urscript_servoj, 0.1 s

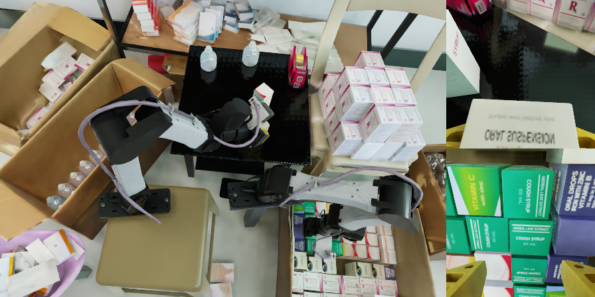R joints -112 157 45 24 -1 76, -81 -409 47, 1 -4 -100, 14 99 -4, 58. L joints -62 97 37 25 1 0, 196 -188 370, 37 -73 -58, -89 -46 1, 46. Camera -245 -14 1202, 41 -7 -91, -9 -100 3
servoj([-1.9493, 2.7364, 0.7852, 0.4137, -0.0110, 1.3304]) # right
rq_move(98) # right
servoj([-1.0893, 1.7001, 0.6421, 0.4350, 0.0160, -0.0022]) # left
rq_move(131) # left

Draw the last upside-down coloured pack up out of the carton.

servoj([-1.9623, 2.8025, 0.7588, 0.4302, 0.0055, 1.3389]) # right
rq_move(101) # right
servoj([-1.0904, 1.6992, 0.6467, 0.4393, 0.0146, -0.0084]) # left
rq_move(144) # left
